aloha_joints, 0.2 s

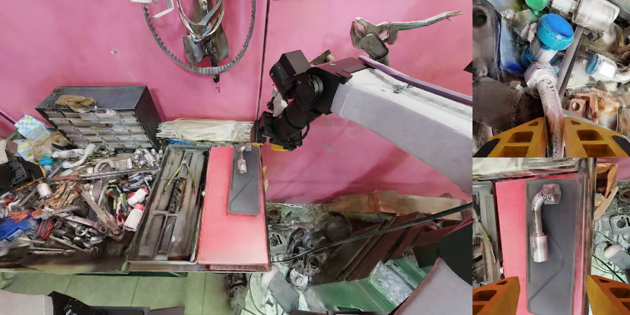R joints 28 111 105 -60 -10 31, 392 -71 183, 26 34 -91, 2 -94 -34, 49. L joints 47 106 76 -35 18 11, 332 589 97, 50 8 -86, 47 -86 20, 12. Camera 57 1 557, 61 1 -79, 1 -100 -1
[0.814, 1.847, 1.325, -0.613, 0.311, 0.191, 0.13, 0.481, 1.942, 1.827, -1.053, -0.179, 0.548, 0.52]

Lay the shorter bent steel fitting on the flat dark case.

[0.816, 1.820, 1.362, -0.671, 0.319, 0.196, 0.00, 0.494, 1.918, 1.791, -1.004, -0.228, 0.576, 0.53]
